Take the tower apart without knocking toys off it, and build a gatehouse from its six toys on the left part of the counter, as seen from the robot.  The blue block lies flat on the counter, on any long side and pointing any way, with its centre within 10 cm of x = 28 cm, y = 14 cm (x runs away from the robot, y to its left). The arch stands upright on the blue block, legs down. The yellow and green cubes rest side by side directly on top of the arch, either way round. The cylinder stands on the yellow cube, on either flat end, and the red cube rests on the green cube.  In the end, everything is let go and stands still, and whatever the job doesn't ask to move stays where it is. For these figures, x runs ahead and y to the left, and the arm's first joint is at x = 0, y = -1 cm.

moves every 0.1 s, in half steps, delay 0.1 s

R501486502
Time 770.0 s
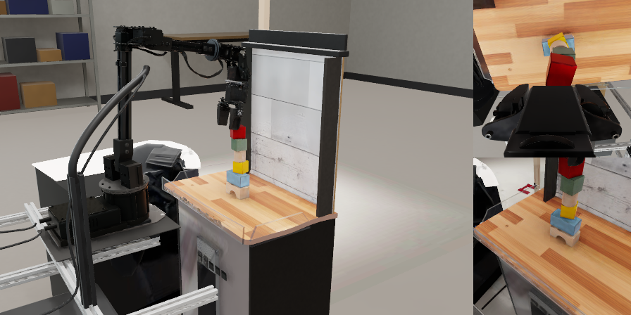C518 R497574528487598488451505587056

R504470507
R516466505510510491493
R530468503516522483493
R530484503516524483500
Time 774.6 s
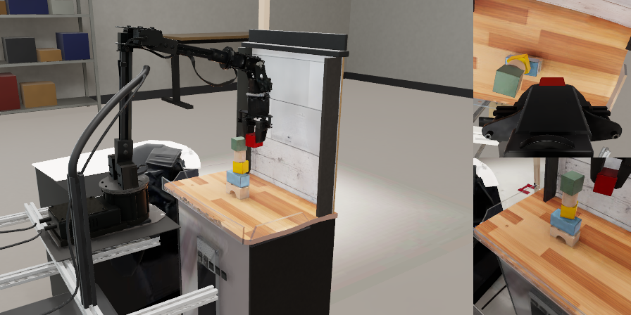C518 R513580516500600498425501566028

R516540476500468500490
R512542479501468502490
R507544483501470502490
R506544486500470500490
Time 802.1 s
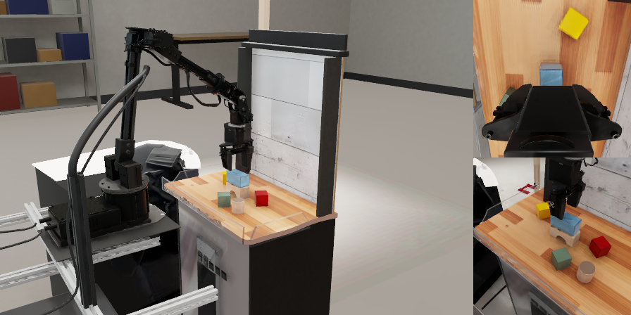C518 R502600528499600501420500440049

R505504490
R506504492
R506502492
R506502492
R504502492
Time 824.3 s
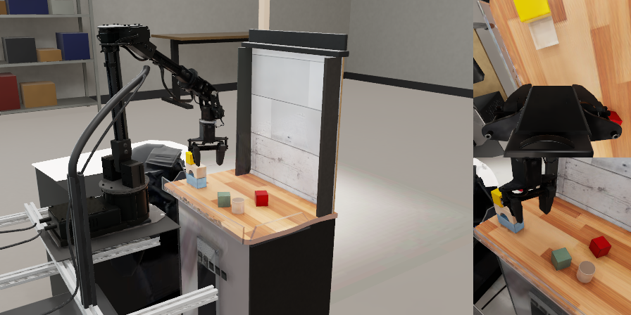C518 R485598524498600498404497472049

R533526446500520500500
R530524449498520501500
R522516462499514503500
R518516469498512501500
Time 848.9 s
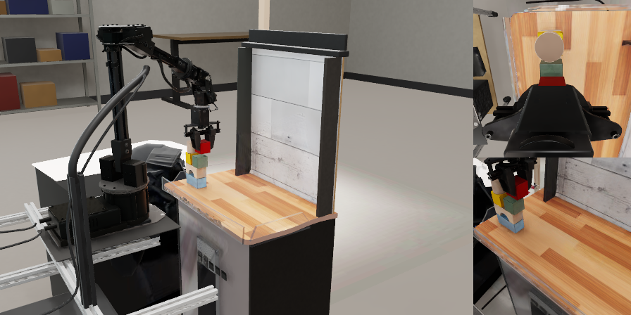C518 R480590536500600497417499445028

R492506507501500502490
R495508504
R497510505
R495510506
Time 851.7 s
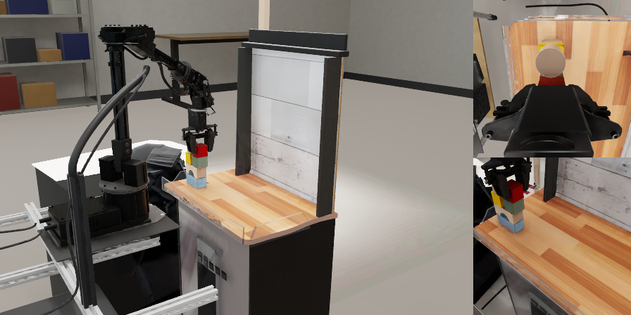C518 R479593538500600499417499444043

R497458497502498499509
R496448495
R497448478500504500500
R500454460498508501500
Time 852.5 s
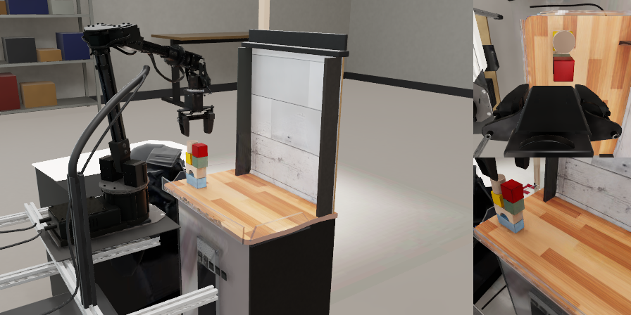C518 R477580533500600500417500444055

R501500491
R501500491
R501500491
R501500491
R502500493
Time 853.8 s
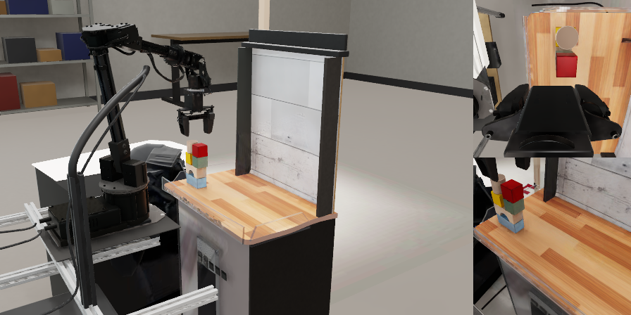C518 R477580532499600499417499444055

hold
hold
hold
hold
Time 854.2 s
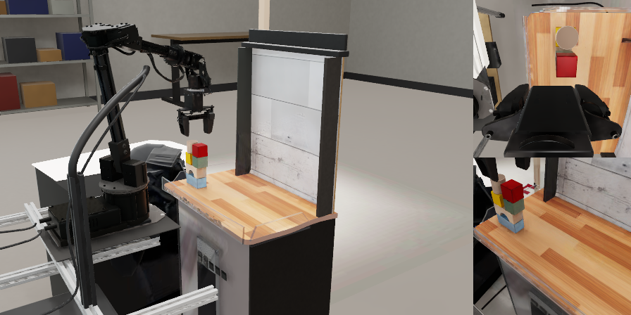C518 R477580532499600499417499444055

hold
hold
hold
hold
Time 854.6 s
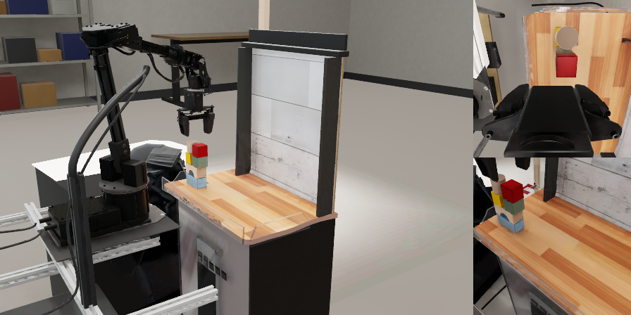C518 R477580532499600499417499444055

done
